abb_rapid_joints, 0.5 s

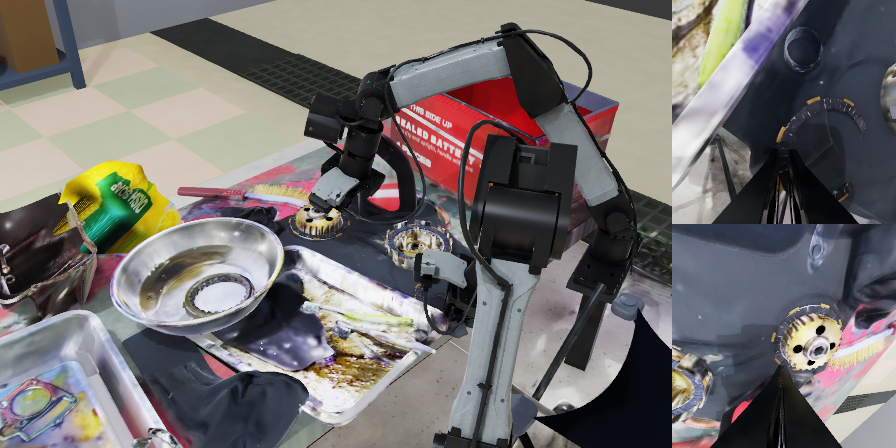R joints 25 127 105 -56 8 -68, 444 -123 67, 25 -3 -97, 97 5 25, 1. L joints -74 113 70 -43 -26 -100, 171 -11 18, 43 7 -90, 42 -90 13, 11. Camera -112 740 741, 46 -68 -57, -83 -55 0
T_ROB_R: MoveAbsJ [25.3,127.0,105.2,-55.6,7.8,-67.9], vmax, fine, tool0;
T_ROB_R: g_MoveTo 1.2;
T_ROB_L: MoveAbsJ [-73.7,113.3,69.5,-43.0,-26.0,-99.7], vmax, fine, tool0;
T_ROB_L: g_MoveTo 10.9;

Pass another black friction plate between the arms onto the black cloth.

T_ROB_R: MoveAbsJ [25.2,128.6,104.7,-54.4,6.8,-63.5], vmax, fine, tool0;
T_ROB_R: g_MoveTo 0.8;
T_ROB_L: MoveAbsJ [-73.3,114.0,68.6,-39.3,-28.0,-105.6], vmax, fine, tool0;
T_ROB_L: g_MoveTo 0.0;
